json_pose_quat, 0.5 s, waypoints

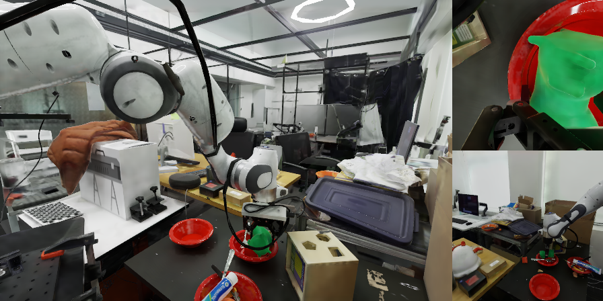R 712 -16 61, 0 0 -100, -63 77 -1, 72. Camera 232 -478 533, 56 80 -20, 82 -57 -1
{"arm": {"position": [0.712, -0.016, 0.061], "rotation": [0.001, -0.337, 0.941, -0.003], "gripper": 0.072}}

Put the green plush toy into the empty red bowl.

{"arm": {"position": [0.710, -0.016, 0.062], "rotation": [-0.001, -0.336, 0.942, 0.001], "gripper": 0.032}}
